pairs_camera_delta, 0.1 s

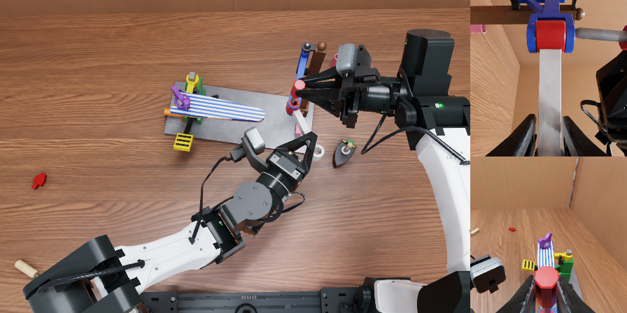R 114 -113 658, -95 -14 27, 21 -95 25, 17. L 131 -27 718, 62 -74 26, 1 -33 -95, 20. Camera 912, 0 -33 -95

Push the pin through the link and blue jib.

R: position x=+1 y=+0 z=+2 rotation rx=-2.1 ry=+1.7 rz=+0.8 grip=-17 | L: position x=+0 y=+0 z=+0 grip=-20
